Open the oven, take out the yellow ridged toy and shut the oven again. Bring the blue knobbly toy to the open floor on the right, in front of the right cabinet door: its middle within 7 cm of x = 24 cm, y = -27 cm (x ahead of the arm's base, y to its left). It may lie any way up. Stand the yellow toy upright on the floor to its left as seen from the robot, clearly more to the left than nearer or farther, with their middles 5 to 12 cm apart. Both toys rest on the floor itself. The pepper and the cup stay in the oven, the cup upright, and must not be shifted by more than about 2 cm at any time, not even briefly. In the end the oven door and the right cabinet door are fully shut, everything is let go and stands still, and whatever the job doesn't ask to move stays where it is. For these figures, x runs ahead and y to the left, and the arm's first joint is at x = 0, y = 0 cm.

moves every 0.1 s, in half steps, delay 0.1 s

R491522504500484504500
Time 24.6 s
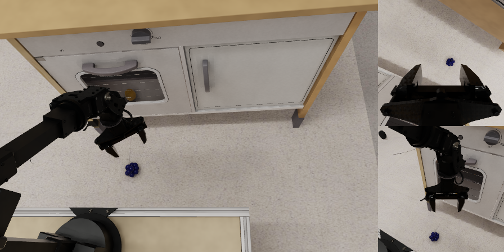C567 R450652302504599485412496452056

R481544505501466507500
R471572507499448511500
R460592505498434512500
R455604503499430511500
R451610505501428510500
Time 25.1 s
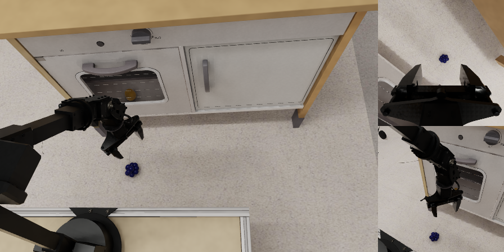C567 R445666307502600491437495423056

R451614502502428508500
R451618502503430506500
R450620504504430505500
R451620502505430503500
R450618511509428500500
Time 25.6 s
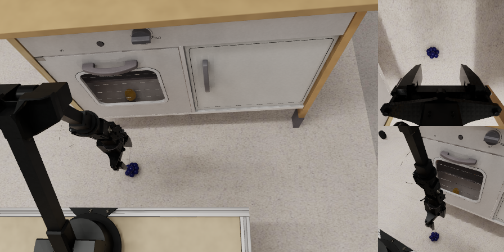C567 R434695309500600498493498400056

R450618507509430500500
R454618509509434500500
R459614507508442498500
R470606504505462498500
R480602503503476499500
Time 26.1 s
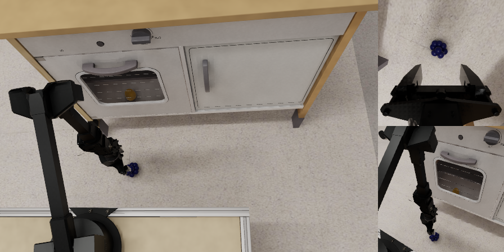C567 R425723314499600508543508410056

R492586502503488499500
R494574499503492499500
R495542497
R495516497
R495500502
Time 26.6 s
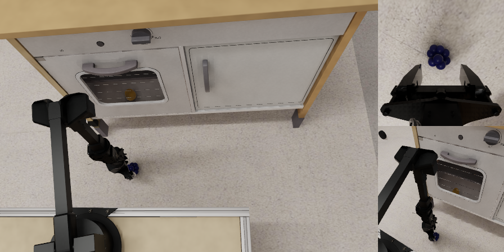C567 R423740315499600509549509413056

R496500503
R496500503
R495500502
hold
hold
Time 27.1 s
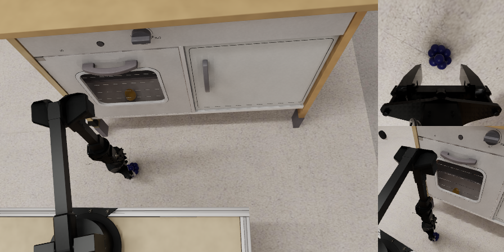C567 R423740315499600510550509414056

hold
hold
R501520498
R498538499
R499548497
R501550494
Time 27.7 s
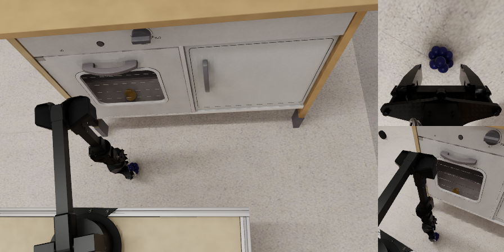C567 R422745316498599511551510414056

R499542497
R501534498
R500532496
R500532496
R500520496
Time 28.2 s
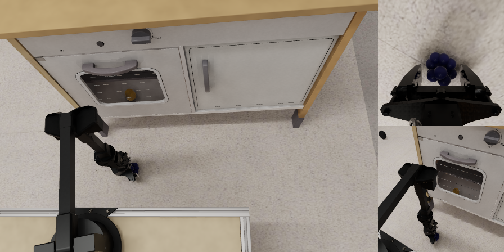C567 R422754317498599512551512415056

R501508494
R501502498497500501494
R501502498497500501494
R501500498498500499487
R502500497498500499487
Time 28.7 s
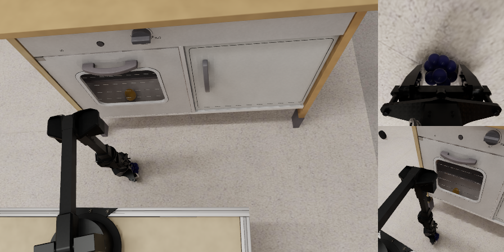C567 R422755316498599512551511415049

R501500498497500501487
R501502498497500501494
R501500498500500500494
R502478497500500500494
R500456496500500500504
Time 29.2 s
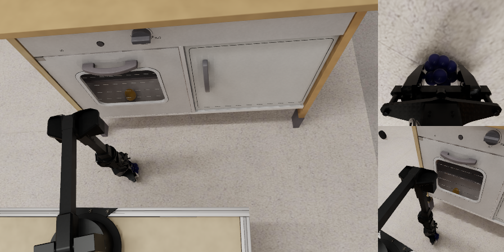C567 R422755316498599510551510415047

R500444496
R500438509
R500460509
R499484506
R499496502
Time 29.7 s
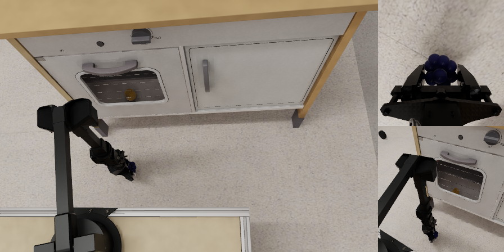C567 R422746315498600509551509415047

R502496501
R502496501
R501496503
hold
R498496503
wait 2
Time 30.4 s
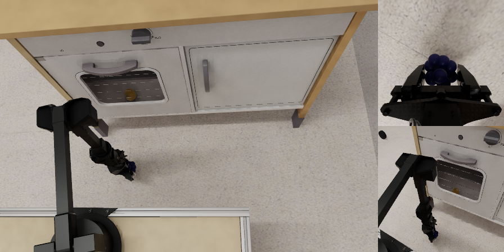C567 R422745315498599510551510415047

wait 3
R534498501500516500500
R565496502500530500500
R608494503500548500500
R631492504500558500500
R639492504500560500500
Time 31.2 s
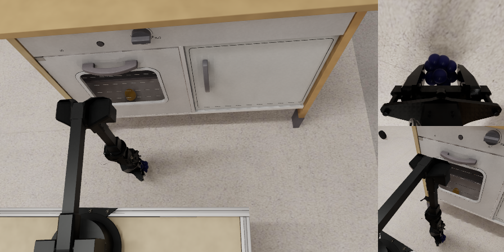C567 R436744315500599510532510406047

R641494505500560500500
R641498505500556500500
R642502508501552498500
R643506506501548498500
R641512505501544498500
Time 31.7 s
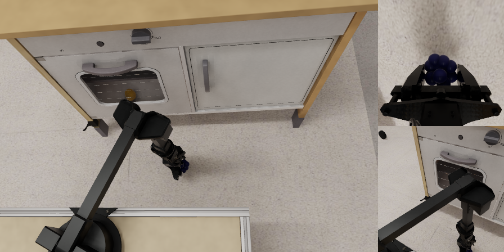C567 R469743316505599509486510401047

R636518502500540500500
R628526496499536502500
R579546494500522500500
R536560493500510500500
R501558487
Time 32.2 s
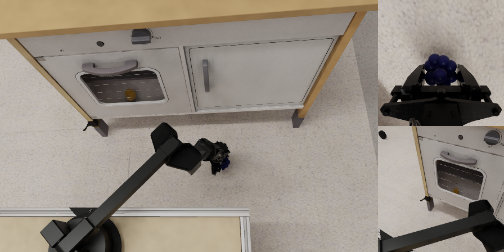C567 R499748319509599509460512409047

R492546489
R497522498
R498510499
R499504497
R499504497
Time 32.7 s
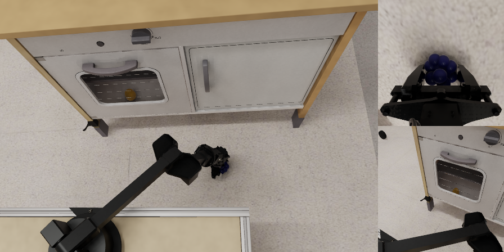C567 R498755318508599508460510409047

R496506495
R497504496
R499502497
hold
hold
R498502499500500500514
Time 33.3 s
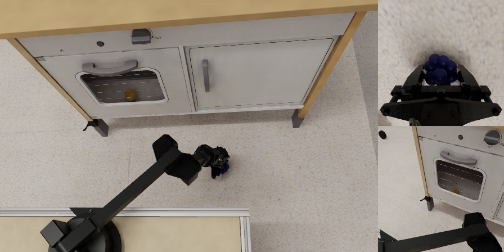C567 R498755317508599508460510409047

R498502499500500500510
R498500499500500500507
hold
hold
hold
R499472497
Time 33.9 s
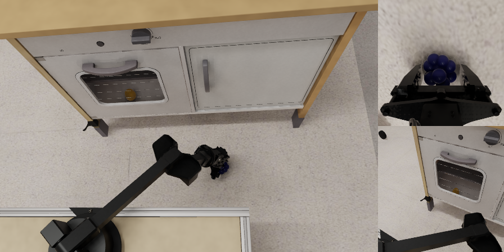C567 R498756317507599507460510409055

R497446498
R486414501
R477396508501498498500
R450386511498494503500
R434384516498490503500
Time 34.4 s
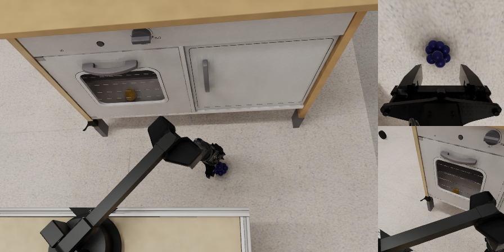C567 R492740315505600505460507408055

R425382516498490503500
R424384513498490503500
R425382516500490500500
R427384516500488500500
R428380519504482497500
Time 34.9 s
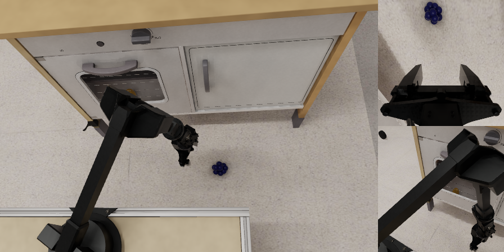C567 R474712317502600503468504405055

R428380519509482496500
R431382521515482494500
R432380524517482494500
R434378528524484495500
R435378530529482493500
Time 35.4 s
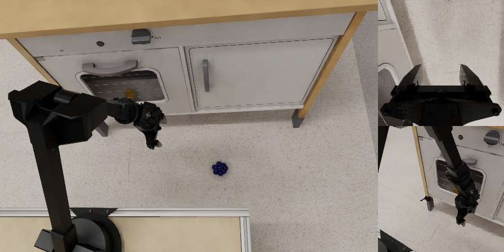C567 R457683323504599514483515403055

R438378529533482493500
R438378529535482494500
R440380530536484497500
R439382535537482500500
R456420551531488501500
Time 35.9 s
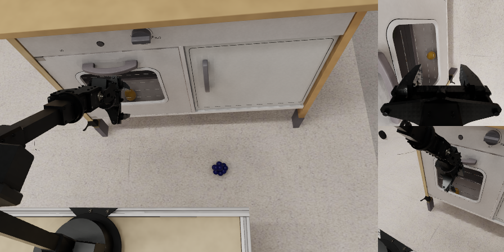C567 R443653331504591542498542409055

R472458567525494500500
R488498555516498500500
R493524537509498500500
R497538517
R498536508
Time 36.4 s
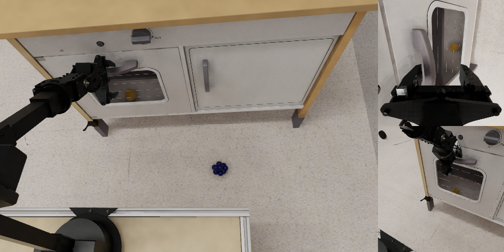C567 R438649341502583555501555417055

R497524501
R498512499
R497506498
R498506499
R498506499
R499504497
R499504497
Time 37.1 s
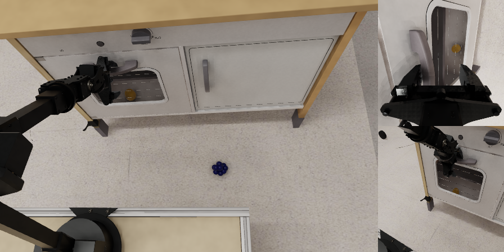C567 R438651343502582557501557418056

hold
hold
R496502486499508506500
R492502473496516511500
R485496462497526517500
R481498448494530519500
